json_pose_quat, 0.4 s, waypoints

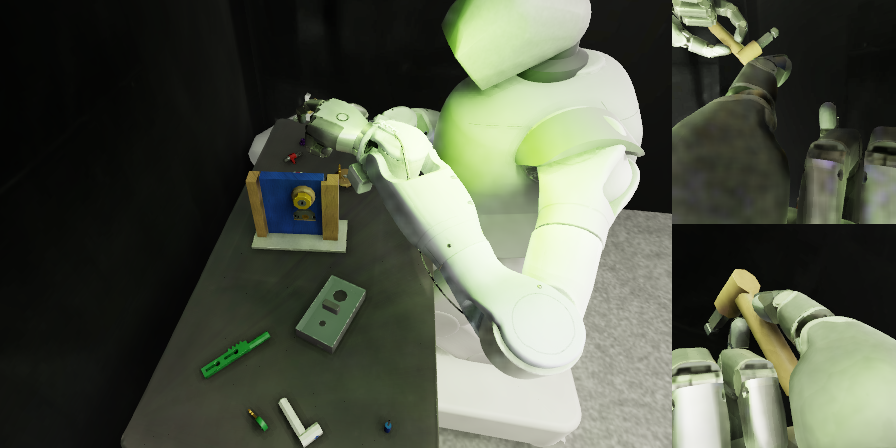R 446 -142 338, 65 27 71, -66 -26 71, 13, tips -47 -81 195, -45 -101 195, -29 -73 101, -9 -76 96, 11 -84 87. L 444 51 397, 52 -56 -64, 77 0 64, 42, tips -48 71 197, -48 124 197, -23 80 98, -2 81 92, 15 86 84. Camera 364 727 826, 4 -70 -72, -100 -5 0
{"right": {"position": [0.446, -0.142, 0.338], "rotation": [0.519, 0.211, 0.318, 0.765], "gripper": 0.013, "thumb": [-0.047, -0.081, 0.195], "index": [-0.045, -0.101, 0.195], "middle": [-0.029, -0.073, 0.101], "ring": [-0.009, -0.076, 0.096], "little": [0.011, -0.084, 0.087]}, "left": {"position": [0.444, 0.051, 0.397], "rotation": [0.422, 0.708, 0.565, 0.033], "gripper": 0.042, "thumb": [-0.048, 0.071, 0.197], "index": [-0.048, 0.124, 0.197], "middle": [-0.023, 0.080, 0.098], "ring": [-0.002, 0.081, 0.092], "little": [0.015, 0.086, 0.084]}}

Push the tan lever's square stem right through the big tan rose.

{"right": {"position": [0.440, -0.092, 0.341], "rotation": [0.505, 0.145, 0.404, 0.749], "gripper": 0.000, "thumb": [-0.047, -0.080, 0.195]}, "left": {"position": [0.430, 0.028, 0.394], "rotation": [0.386, 0.746, 0.529, 0.118], "gripper": 0.041}}
